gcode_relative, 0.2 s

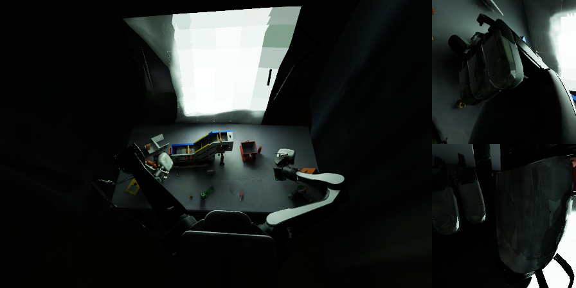R 431 -309 57, 11 14 -98, -86 51 -2, 28, tips 30 98 74, 32 44 78, 27 73 8, 43 70 -3, 56 69 -17. L 357 402 59, 16 35 -92, 92 -40 1, 34, tips 26 -99 80, 27 -39 82, 22 -72 16, 38 -71 6, 54 -70 -5. Camera -198 31 1221, 54 4 -84, 9 -100 2

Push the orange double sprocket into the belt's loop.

T1 G91 G1 X0.0 Y0.0 Z0.0 A0.0 B0.0 C0.0 S31.7
T2 G91 G1 X4.1 Y1.8 Z-1.4 A1.4 B-0.5 C-0.7 S39.8
